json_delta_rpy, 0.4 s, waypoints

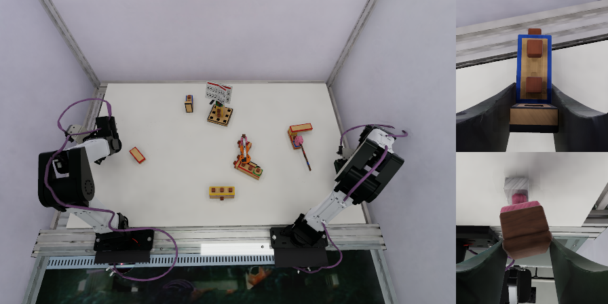R 154 -494 66, -26 8 -96, -8 -100 -6, 42. L 323 479 59, 18 85 -50, 98 -21 -1, 31. Camera -154 -36 928, 48 -3 -88, -2 -100 2

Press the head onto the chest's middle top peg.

{"right": {"position": {"x": 0.8, "y": 8.2, "z": 29.7}, "rotation": {"roll": 0.5, "pitch": 0.0, "yaw": -0.1}, "grip": 0.00}, "left": {"grip": 0.00}}
